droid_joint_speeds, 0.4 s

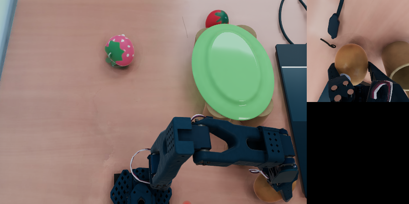R joints 90 12 12 56 -62, -7 -237 28, 0 -17 -99, 90 43 -8, 53. Camera -151 -12 650, 45 -3 -89, -5 -100 0

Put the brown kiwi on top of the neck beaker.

[0.00, -0.20, -0.38, 0.61, 0.00, 0.70]
